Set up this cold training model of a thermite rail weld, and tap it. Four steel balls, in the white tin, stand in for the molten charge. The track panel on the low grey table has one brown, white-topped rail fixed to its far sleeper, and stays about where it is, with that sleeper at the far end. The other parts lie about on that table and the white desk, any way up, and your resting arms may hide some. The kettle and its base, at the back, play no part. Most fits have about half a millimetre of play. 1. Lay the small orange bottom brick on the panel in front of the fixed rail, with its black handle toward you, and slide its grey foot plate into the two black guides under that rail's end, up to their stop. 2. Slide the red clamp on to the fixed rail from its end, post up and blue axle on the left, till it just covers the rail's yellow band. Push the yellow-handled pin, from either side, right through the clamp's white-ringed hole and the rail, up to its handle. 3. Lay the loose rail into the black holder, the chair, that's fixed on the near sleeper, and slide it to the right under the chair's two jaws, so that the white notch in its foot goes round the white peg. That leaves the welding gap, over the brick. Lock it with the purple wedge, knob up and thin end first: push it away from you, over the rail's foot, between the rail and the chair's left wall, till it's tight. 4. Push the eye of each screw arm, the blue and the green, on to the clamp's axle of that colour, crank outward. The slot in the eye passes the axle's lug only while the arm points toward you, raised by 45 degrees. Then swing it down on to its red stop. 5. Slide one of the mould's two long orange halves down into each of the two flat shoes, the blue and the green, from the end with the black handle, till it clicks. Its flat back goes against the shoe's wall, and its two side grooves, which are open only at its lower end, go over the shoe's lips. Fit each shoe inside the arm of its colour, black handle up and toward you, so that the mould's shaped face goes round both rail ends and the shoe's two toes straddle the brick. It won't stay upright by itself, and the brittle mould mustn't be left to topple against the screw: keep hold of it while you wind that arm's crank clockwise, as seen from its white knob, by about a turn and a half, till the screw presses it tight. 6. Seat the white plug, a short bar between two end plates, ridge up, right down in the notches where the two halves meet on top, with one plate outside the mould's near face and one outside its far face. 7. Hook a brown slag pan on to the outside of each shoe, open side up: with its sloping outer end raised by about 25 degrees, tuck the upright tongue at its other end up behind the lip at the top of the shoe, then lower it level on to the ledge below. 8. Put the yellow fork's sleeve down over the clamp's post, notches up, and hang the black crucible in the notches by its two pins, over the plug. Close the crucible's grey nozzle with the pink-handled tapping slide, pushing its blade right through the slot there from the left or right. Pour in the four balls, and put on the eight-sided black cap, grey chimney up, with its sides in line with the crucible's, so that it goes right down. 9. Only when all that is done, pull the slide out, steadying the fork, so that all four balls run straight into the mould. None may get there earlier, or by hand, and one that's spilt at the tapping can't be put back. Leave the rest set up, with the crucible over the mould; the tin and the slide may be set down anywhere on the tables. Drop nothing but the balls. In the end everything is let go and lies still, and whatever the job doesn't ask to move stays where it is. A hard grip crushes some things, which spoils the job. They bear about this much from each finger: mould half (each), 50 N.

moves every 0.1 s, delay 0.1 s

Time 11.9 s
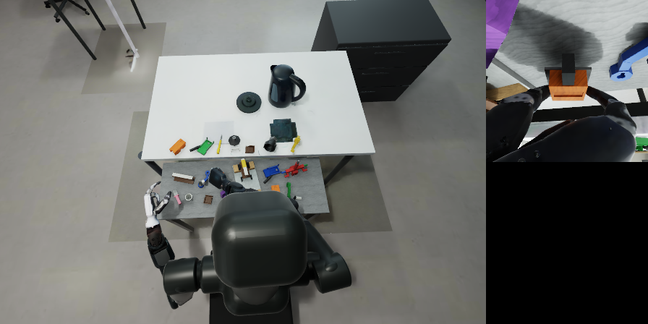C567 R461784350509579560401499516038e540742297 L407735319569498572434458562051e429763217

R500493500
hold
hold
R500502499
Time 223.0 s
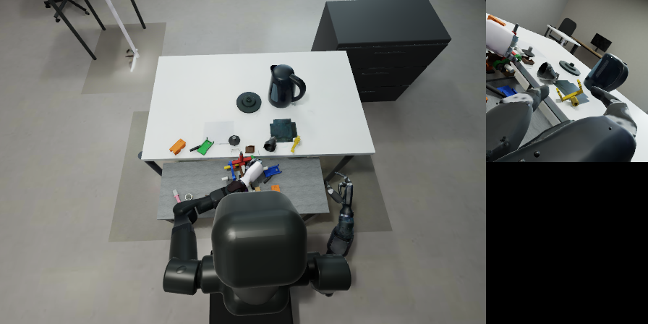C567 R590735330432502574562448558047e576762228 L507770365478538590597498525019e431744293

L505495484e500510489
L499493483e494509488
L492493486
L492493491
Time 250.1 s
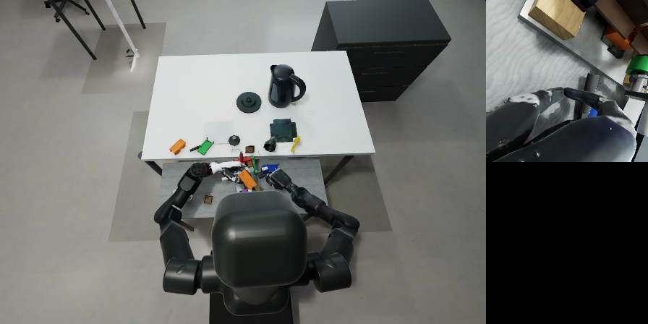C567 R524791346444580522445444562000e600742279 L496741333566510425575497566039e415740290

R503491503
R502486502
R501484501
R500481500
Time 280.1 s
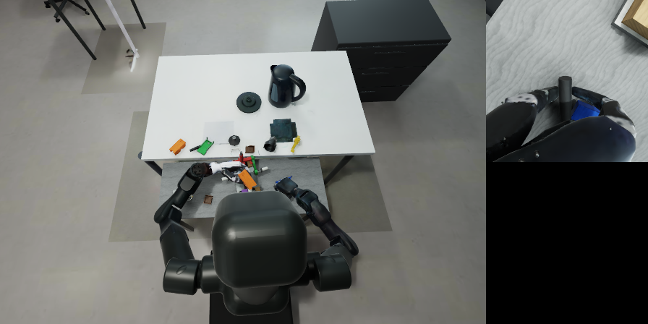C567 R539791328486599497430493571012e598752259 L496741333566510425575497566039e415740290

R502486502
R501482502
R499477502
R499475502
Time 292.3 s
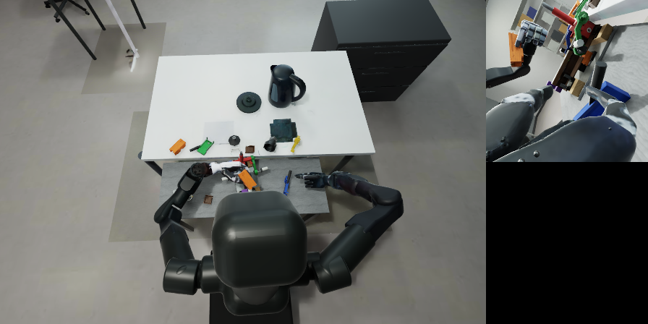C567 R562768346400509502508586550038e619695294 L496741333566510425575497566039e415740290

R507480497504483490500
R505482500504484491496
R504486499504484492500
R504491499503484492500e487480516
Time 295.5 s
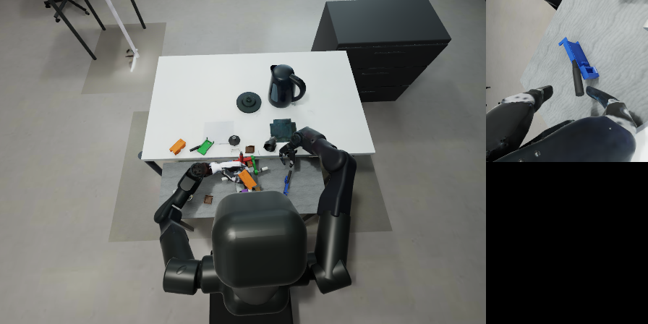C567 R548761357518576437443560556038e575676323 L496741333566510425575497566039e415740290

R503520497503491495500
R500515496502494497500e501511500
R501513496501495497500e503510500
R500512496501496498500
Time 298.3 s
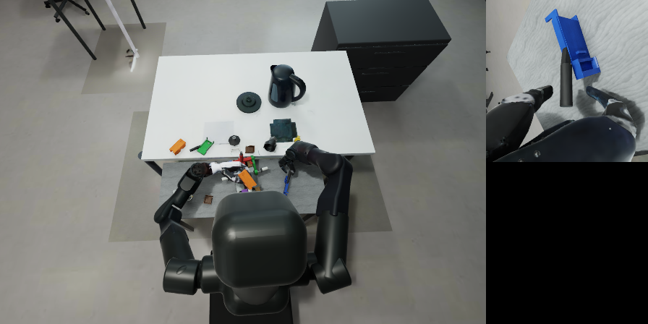C567 R553778352540577450440563549038e575684323 L496741333566510425575497566039e415740290

R501500501501500500463e505503498
R501500500500501501490
R501500500500501500493
R500500500500500500493
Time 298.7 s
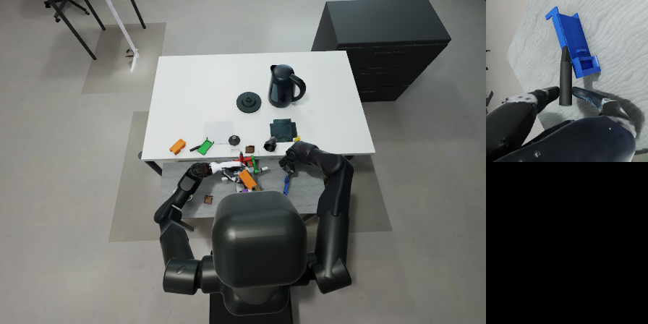C567 R554778352540577450440563549012e576685323 L496741333566510425575497566039e415740290

R499499500500500500493
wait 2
R500495501
R499491500
R499487500
R498483501
R499478502e508487498
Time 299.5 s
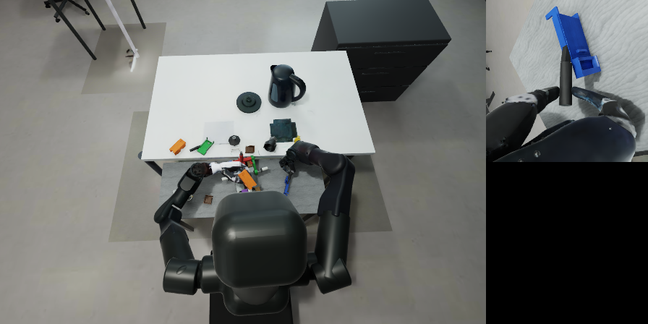C567 R554776351541576450440564549012e577683323 L496741333566510425575497566039e415740290

R499475503e509486497
R500483503
R501492503
R500497501
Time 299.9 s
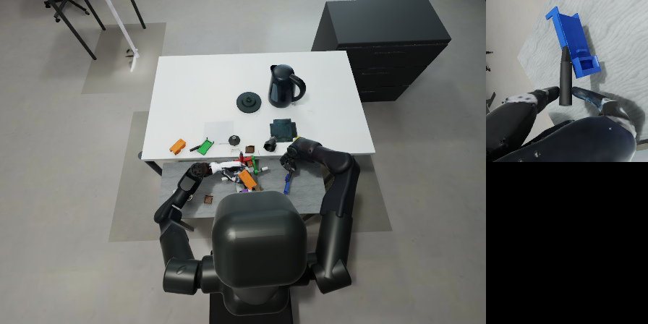C567 R554769352540577450440563549012e580679322 L496741333566510425575497566039e415740290

hold
hold
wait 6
R490492495501495501493 L500501502501493497490
R479484490502490501493 L500502503502486494490
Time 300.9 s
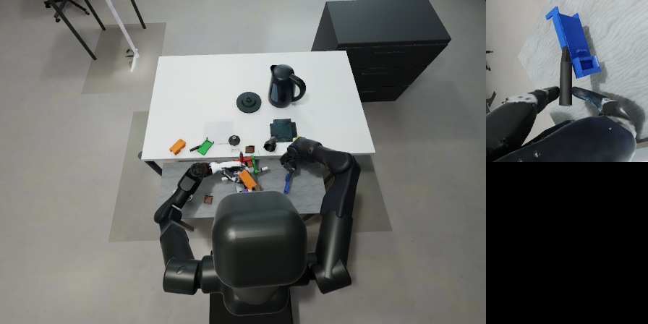C567 R553769351541577450440564549012e580678322 L496741334567510426574496567039e415741289

R472476489505487503493 L499503501502485493490
R471471492508486503493 L498503499501486493490
R477474495507489503493 L498501499501489495490
R478473495509491505493 L497500499501489495490
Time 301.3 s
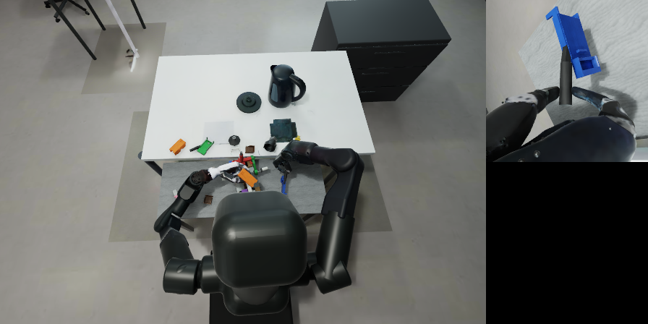C567 R545761346546580462431559542012e579671321 L496741335580506441559489580039e414746281

R477471495510491506493 L498499501501487494490
R482475494508493505493 L498500501500489495490
R483474493509494509493 L499500500500488494490
R482473488509494513493 L499499503501485493490
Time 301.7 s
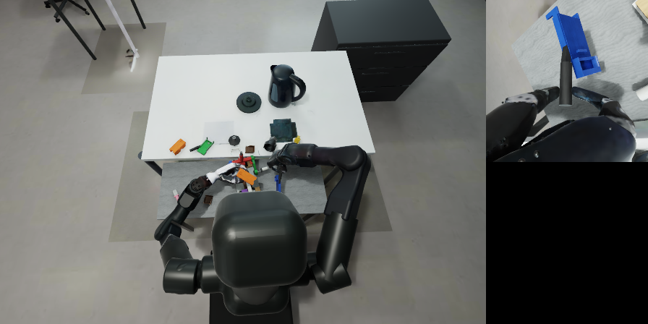C567 R537752344543587476422549540012e581663319 L494741336589502455545484588039e414751273

R490481490505497509493 L500500500500490495490
R494487486502500511493 L501501499500490495490
R492490480501501515493 L500500503500486494490
R493496470496502518493 L500499502500483493490
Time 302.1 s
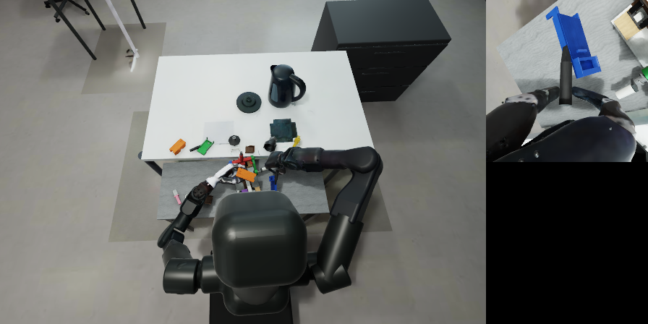C567 R531745339529594484414533539012e588659316 L494741338596497471528480594040e417756266

R496504467492504517493 L500501500500483493490
R496510464489504515493 L500501500500483492490
R492512461488503514493 L500502500500484492490
R494510472491501510493 L501500498500489494490
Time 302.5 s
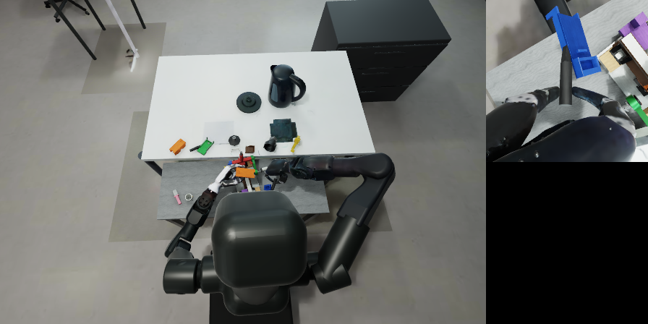C567 R528745327508596475410518540012e598663312 L493742339599490495503478597040e424762257

R492509473491499509493 L501499498501490495490
R488508469490499509493 L499499501501488495490
R487508468490498509493 L500498501501489494490
R486507466490496508493 L501499500501490495490
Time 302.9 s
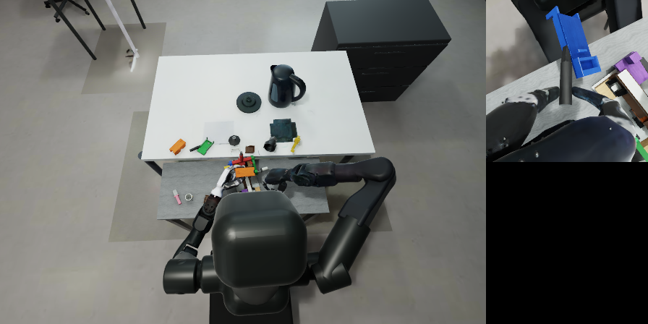C567 R525747318498594465408512538012e601668311 L493742340598485508488477597040e431765251

R483506466490495509493 L500499501501488495490
R481504464491494509493 L499500502501488494490
R480503463492492509493 L500500501501488494490
R480501462492491509493 L500501503500488495490
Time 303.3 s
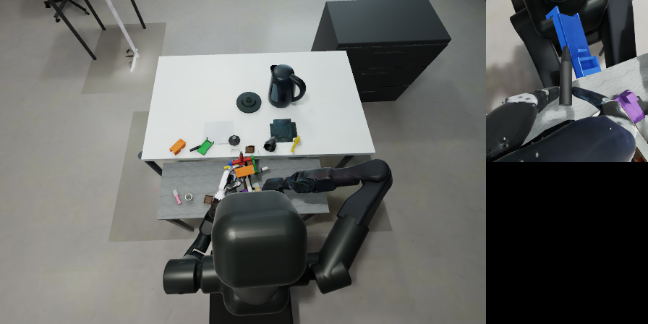C567 R520749305491588453405506530012e601675312 L493742340594478525470475592040e440767246

R480500464493491508493 L500501502500489494490
R480499464495490509493e494524505 L500500502500488494490e532502487
R478496463496489510493e493525505 L500500502500487494490e533501488
R480496465496490509493 L501500501500488494490
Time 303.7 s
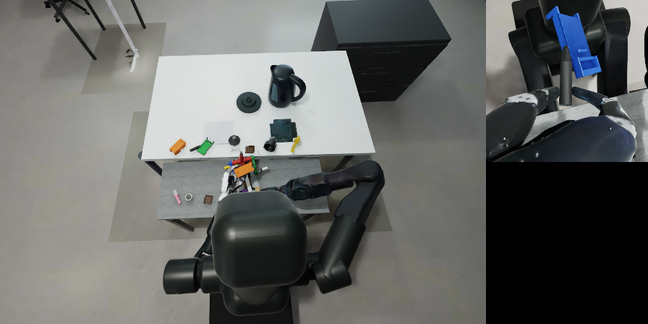C567 R514748292488584447402497517012e599681313 L492742341588472540454477586040e450768242

R479494466498490510493 L501500500500494496490
R477491467500489512493
R481491467498490510493
R480487462498489512493
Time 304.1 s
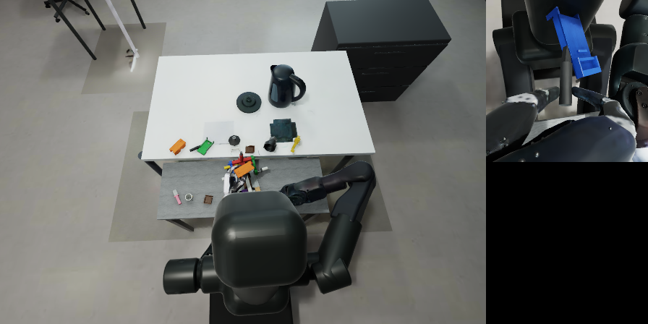C567 R506746286482584450402484508012e596687315 L492742342583469546447478582040e456768240

R476482455499488515493 Le493500503
R483485456496489511493 Le492500504
R483481455496490512493 L503500499
R479476454498490516493
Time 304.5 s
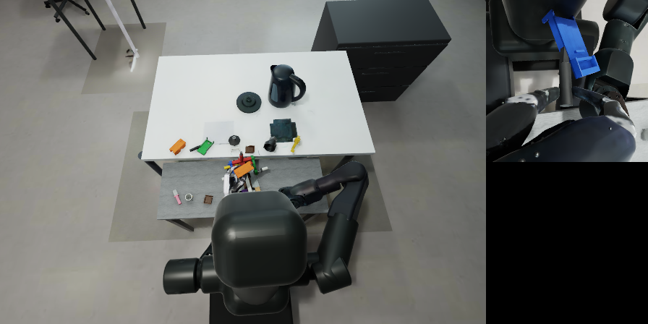C567 R499744284472586457404471503012e592692316 L492742341582468547446479581040e455768240

R475471458499493518493
R477472465499496517493
R480473476499500517493
R481474486499504516492e495531494
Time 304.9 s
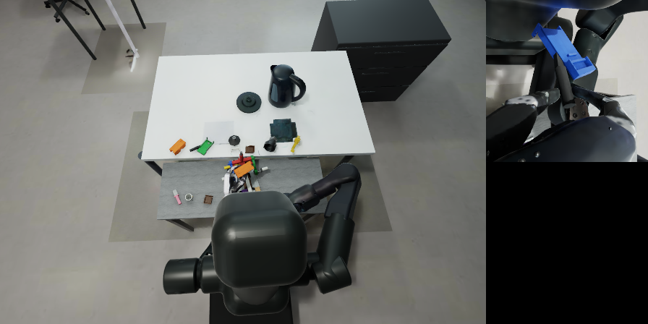C567 R490736280456582465412452500013e589698317 L492742342583468547446479581040e455768241

R483477497499508515492e499533491
R485480506498511514492 Le493500503
R489485517498514512492 Le493500503
R492487522499515511492
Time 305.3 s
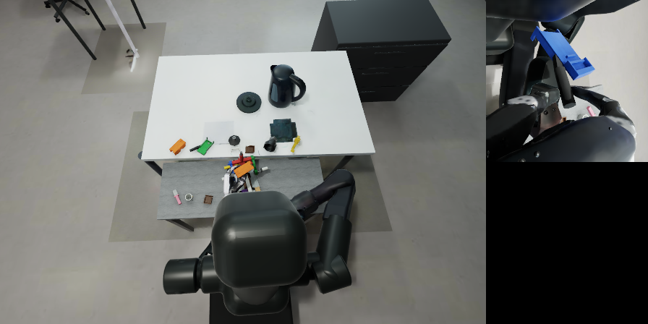C567 R484728281437573472423437509013e588709313 L492742342582468547446479581040e454768241

R495489524497516511492e506581448
R497494524493518512492
R499499524492517512492
R500499525492517511492
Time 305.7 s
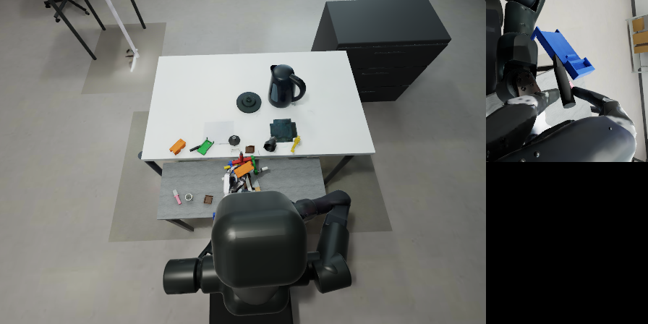C567 R481722292423563487436427524013e590731299 L492742342583468546446479581040e453768242

R503501529494517510492e487544457
R504501528494517512492
R506506528494517511492
R508507529495517510492e484531461
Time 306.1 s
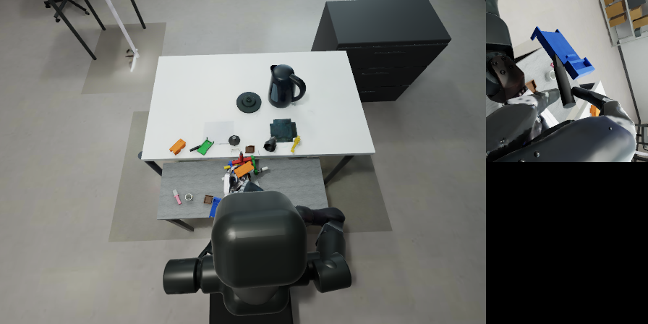C567 R482721304414552503454421540013e587746285 L492742342583468546446479581040e453768242

R510510530495517509492e481531457
R511513528495517510492
R513517526496517510492
R514519523497516508492
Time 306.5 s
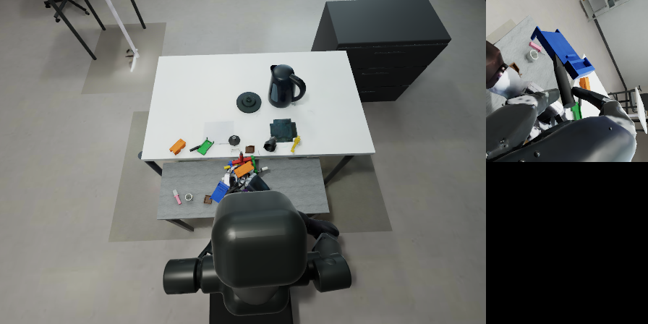C567 R486723317412541523475418551013e582755272 L492742342583468547446479581040e453768242

R509515514497510505492e477519463
R508513509498508504492e474518461
R509512509498509506492
R509515509498509506492 Le495500502
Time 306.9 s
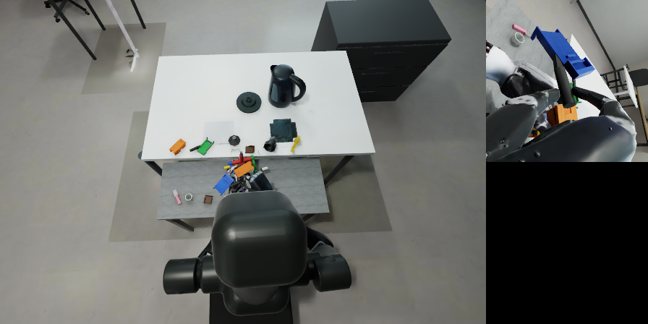C567 R490728324414536535488417555013e576760261 L492742342583468547446479581040e453768242

R508513507499508504492e480509473 Le495500502
R504507503499504502492e479508477
R502506501498503503492
R502506501499504503492
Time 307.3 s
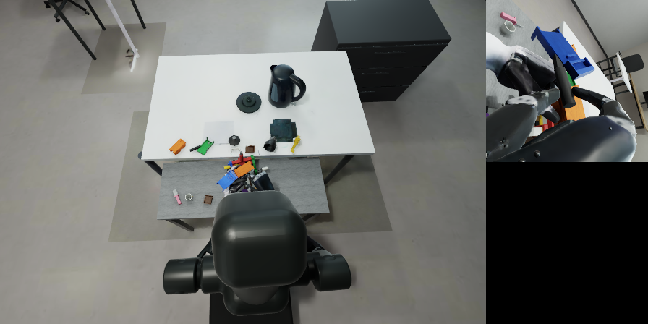C567 R493732327416534543495417556013e571763253 L492742342583468547446479581040e452768242

R504506502500504502492
R504506502500504502492e486503485
R504506502500504502492e485503484
R504506502499504503492
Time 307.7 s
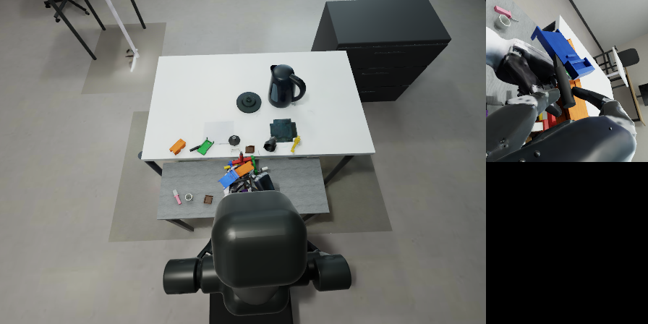C567 R495733328418532548500417555013e568764249 L492742342583468546446479581040e452768242

R501505500
hold
hold
hold
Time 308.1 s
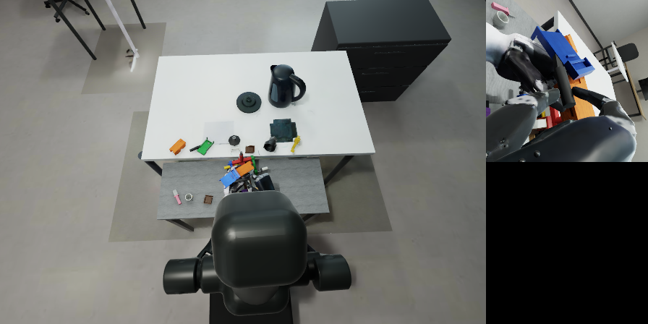C567 R495735329419532549502418556013e566765246 L492742342583468547446479581040e452768242

hold
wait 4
R500500500499500504492
R500501500497500507492
R500503500496499509492
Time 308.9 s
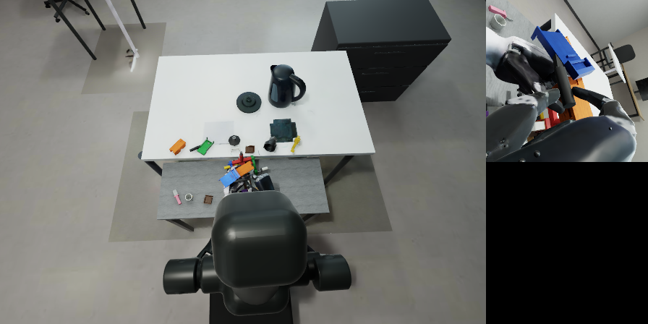C567 R495734328418529549505418557013e565765246 L492742342583468547446479581040e452768242

R499503500496499509492
R500503500496500508492
R499502500496500508492
R499501499496499509492
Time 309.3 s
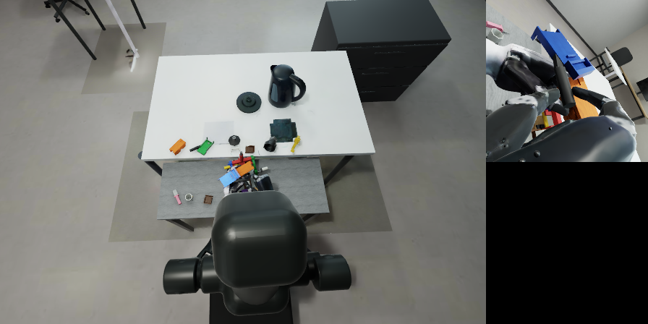C567 R495735329415522547513422561013e563765244 L492742342583468547446479581040e452768242

R499501500496499509492
R500502500496499509492e489501492
R500502500496500509492e489501492
R499502500495500509492
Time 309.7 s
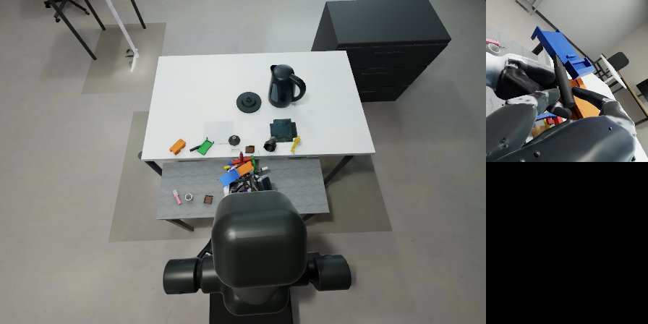C567 R495735328412515545521426564013e561765242 L492742342583468547446479581040e452768242

R498502499495499509492
R499501499498499506492
hold
hold
